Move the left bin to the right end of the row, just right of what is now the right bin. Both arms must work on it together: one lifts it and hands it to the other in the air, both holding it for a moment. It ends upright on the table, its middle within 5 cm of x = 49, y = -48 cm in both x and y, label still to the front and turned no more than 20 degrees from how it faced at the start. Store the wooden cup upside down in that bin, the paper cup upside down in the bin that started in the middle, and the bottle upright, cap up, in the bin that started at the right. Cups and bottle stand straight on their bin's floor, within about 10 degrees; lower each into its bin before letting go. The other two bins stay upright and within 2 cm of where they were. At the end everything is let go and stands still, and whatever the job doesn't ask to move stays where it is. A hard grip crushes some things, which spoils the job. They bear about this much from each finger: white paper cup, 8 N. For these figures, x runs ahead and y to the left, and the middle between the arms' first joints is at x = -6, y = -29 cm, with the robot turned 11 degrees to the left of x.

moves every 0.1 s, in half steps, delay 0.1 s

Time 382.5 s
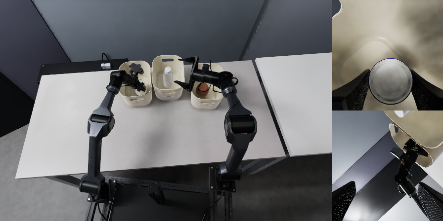C561 R512692409413521545483572433098 L459747429531586540580500439060

hold
L500498500500500500522
L500498500500500500522
L500498500500500500512
hold
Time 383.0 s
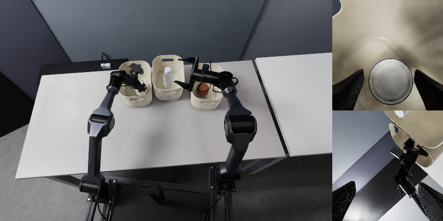C561 R512692409413521545483572433098 L459747429531586540580500439081

hold
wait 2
L502474500504500498500
L500450500507498495500
L498418498511494491500
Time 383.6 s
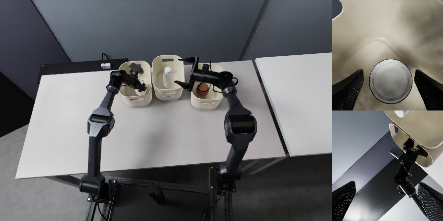C561 R512692409413521545483572433099 L459744429531585542580501440082

L497398494511492489500
L488386481512492485500
L479378470512490485500
L473386465510492485500
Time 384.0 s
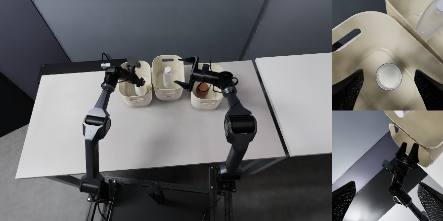C561 R512692409413521545483572433099 L458725426534580549581502441082

L469394469511490487500
L474420475507492489500
L480442482505494490500
L489474491501496492500
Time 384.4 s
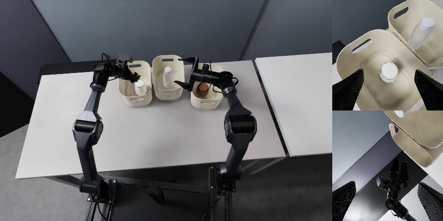C561 R512692409413521545483572433099 L453707422536574557583502445082

L495496493497496494500
L496508498494498495500
L498510498494498495500
L498508498
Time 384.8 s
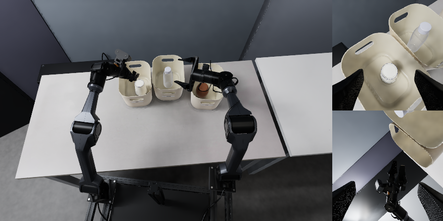C561 R512692409413521545483572433099 L453706421536574557583502445082

L498508500
L498508500
L500508500
L500508500
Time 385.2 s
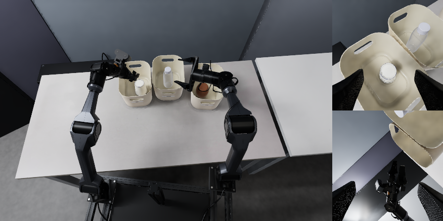C561 R512692409413521545483572433099 L453706421537574556584500445082

L500506500
L500506500
L500504500
hold
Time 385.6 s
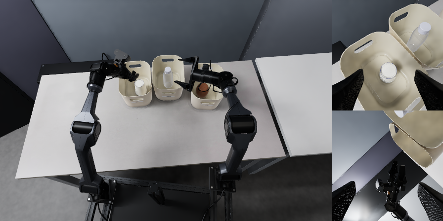C561 R512692409413521545483572433099 L452706421537574556584499446082

hold
hold
hold
hold
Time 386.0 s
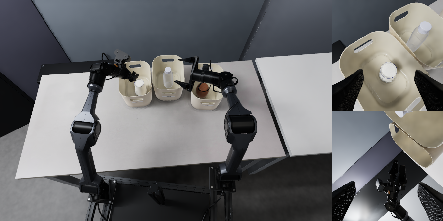C561 R512692409413521545483572433099 L452707421537574556584499446082

hold
hold
hold
hold
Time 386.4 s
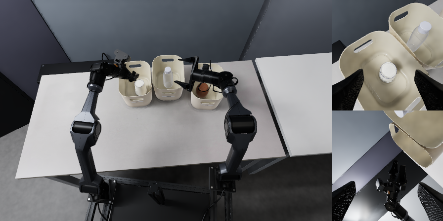C561 R512692409413521545483572433099 L452707421537574556584499446082

hold
hold
hold
hold
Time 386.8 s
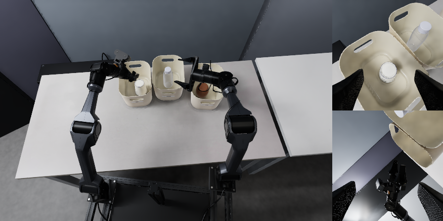C561 R512692409413521545483572433099 L452707421537574556584499446082

hold
hold
hold
hold
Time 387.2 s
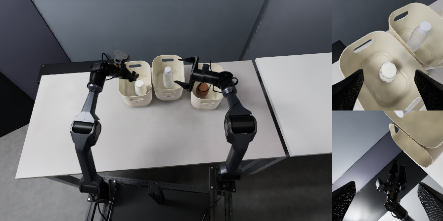C561 R512692409413521545483572433099 L452707421537574556584499446082

done
